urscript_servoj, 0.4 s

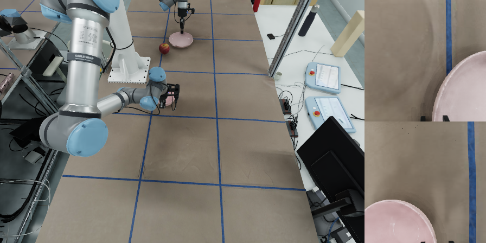R joints 26 -100 114 -49 110 77, 277 -355 59, 0 23 -97, -1 -97 -23, 32. L joints -39 -84 -94 -155 -126 -72, 346 436 34, 0 -38 -92, -1 -92 38, 25. Camera 426 -1123 1004, -3 56 -83, 100 5 0
servoj([0.4473, -1.7435, 1.9906, -0.8522, 1.9281, 1.3360]) # right
rq_move(163) # right
servoj([-0.6886, -1.4657, -1.6399, -2.7039, -2.1932, -1.2577]) # left
rq_move(183) # left

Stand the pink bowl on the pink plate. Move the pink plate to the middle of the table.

servoj([0.4399, -1.7315, 1.9712, -0.8431, 1.9220, 1.3406]) # right
rq_move(255) # right
servoj([-0.6797, -1.4737, -1.6248, -2.7135, -2.1853, -1.2627]) # left
rq_move(255) # left
